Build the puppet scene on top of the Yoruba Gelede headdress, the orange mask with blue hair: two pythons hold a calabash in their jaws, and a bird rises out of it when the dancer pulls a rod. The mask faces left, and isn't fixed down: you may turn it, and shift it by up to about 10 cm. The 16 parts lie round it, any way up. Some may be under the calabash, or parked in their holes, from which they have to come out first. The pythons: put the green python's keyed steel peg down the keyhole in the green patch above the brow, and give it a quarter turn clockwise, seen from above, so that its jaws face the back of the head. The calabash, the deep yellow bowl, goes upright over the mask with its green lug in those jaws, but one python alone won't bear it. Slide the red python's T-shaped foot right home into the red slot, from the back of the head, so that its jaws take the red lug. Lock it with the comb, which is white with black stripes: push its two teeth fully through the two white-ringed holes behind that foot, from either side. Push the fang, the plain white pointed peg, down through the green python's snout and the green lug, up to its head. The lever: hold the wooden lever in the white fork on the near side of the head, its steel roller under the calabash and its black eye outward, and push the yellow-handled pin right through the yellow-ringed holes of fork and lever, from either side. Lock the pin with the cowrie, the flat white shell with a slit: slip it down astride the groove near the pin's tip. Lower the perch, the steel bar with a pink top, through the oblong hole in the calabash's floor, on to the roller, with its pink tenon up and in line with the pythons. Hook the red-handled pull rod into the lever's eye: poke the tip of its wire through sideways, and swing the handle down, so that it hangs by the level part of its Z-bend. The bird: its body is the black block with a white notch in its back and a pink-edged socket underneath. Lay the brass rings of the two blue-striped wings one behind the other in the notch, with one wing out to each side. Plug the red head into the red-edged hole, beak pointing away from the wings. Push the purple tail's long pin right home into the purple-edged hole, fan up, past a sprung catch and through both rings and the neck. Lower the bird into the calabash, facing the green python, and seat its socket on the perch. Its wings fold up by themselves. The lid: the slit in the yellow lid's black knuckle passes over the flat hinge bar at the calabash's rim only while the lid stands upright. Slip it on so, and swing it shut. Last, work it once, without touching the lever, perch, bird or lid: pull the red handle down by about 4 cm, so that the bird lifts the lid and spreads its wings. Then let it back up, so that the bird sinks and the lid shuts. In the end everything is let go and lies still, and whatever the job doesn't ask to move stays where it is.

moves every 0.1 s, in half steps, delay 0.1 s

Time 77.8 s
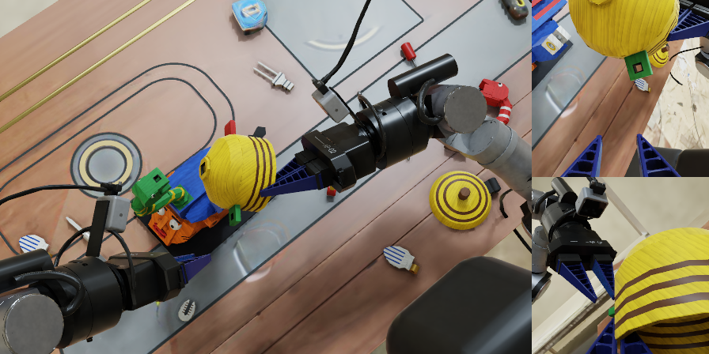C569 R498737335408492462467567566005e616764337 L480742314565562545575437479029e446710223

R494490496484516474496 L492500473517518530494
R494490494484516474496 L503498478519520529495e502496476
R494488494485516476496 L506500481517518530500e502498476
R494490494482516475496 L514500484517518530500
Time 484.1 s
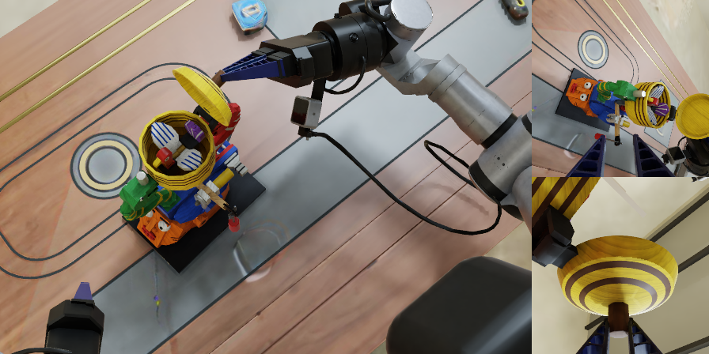C569 R485723370412481457543430443015e593746351 L448712298484563576523428565024e468682182

R488496485521500482490
R489496487519500482490
R493498492511498490490
R493498492511498490490
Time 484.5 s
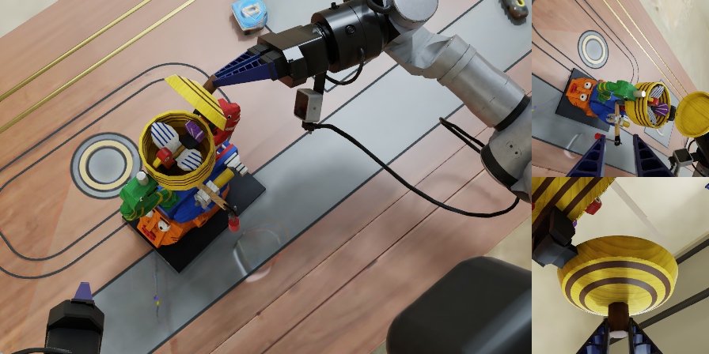C569 R483722368410497456535433435016e595740354 L448712298484563576523428565024e468682182

R491500493512500487490
R493500492513500489490
R492500490513500489490
R492500490514500486490
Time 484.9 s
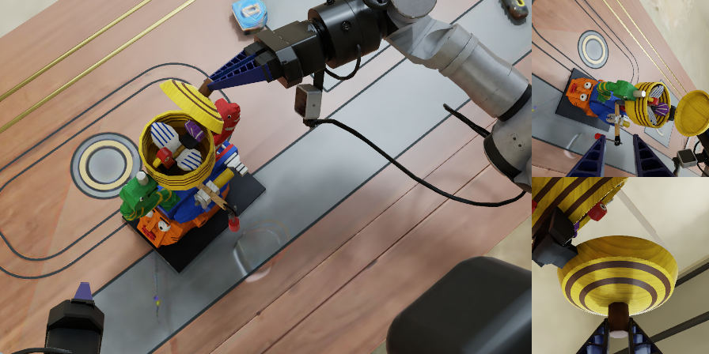C569 R481722367411507456530435430016e595736355 L448712298484563576523428565024e468682182

R492500490514500486490
R496500495508500493490
hold
hold
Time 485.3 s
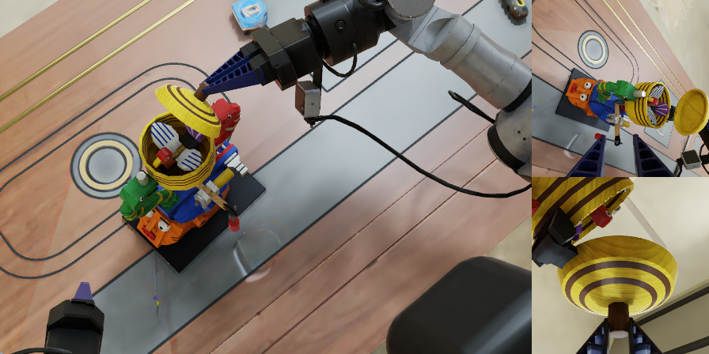C569 R480722365411516456525438425016e595731357 L448712298484563576523428565024e468682182

hold
R497502497507500495490
R495502493511500490490
R490502489517500483490
R486502486522500479490
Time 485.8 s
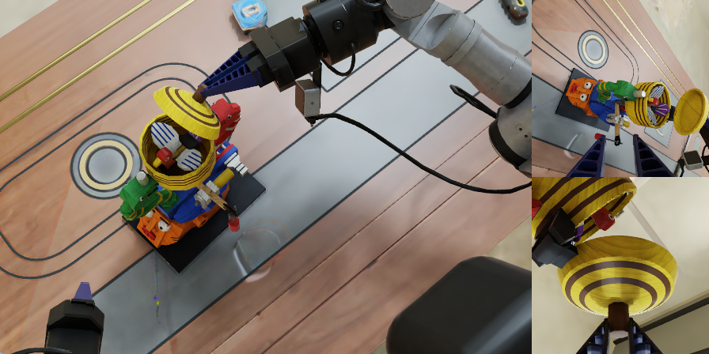C569 R479722364412523458522441422016e595728357 L448712298484563576523428565024e468682182

R486504484523498477490
R488506483523498477490
R486506484523500477490
R486508484523500477490
